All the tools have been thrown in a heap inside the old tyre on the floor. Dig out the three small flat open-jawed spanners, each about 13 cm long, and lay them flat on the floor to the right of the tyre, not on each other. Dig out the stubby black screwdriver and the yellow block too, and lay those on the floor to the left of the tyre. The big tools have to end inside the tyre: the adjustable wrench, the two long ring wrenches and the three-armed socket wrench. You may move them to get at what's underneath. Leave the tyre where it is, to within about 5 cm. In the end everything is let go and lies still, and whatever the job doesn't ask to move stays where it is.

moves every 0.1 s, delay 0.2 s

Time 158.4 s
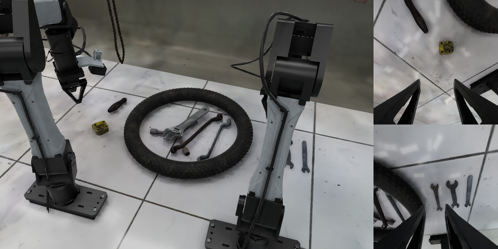C541 R566642420498600495589500455037 L421630432499600500548500412064

R501487504504500499500
R500493502
hold
hold
hold
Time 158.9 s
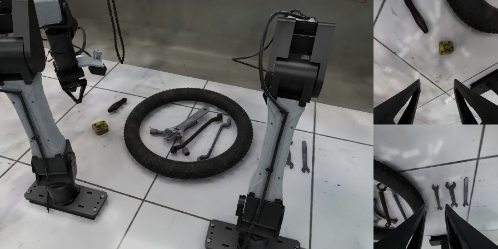C541 R567637421499600499589500455037 L421630432499600500548500412064

hold
hold
hold
hold
hold
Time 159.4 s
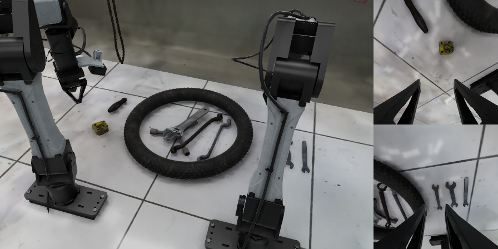C541 R567637421499600499589501455037 L421630432499600500548500412064

hold
hold
hold
hold
hold
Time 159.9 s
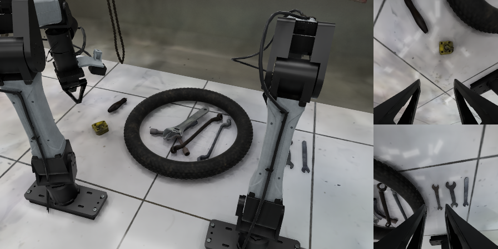C541 R567637421499600499589501455037 L421630432499600500548500412064

done
